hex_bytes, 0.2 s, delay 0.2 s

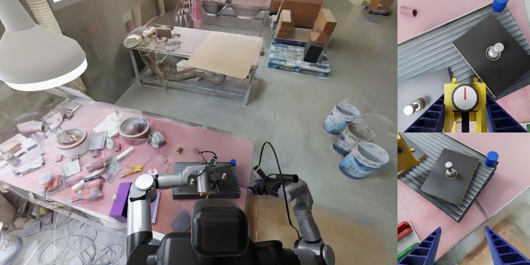R 328 984 476, -40 76 51, 79 0 61, 62. L 93 1020 538, 22 84 50, 92 0 -39, 48. Camera 1234, 1 75 66, 100 -2 0

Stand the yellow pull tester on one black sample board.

80080080080080080065983287886D7EF81C80AAF2
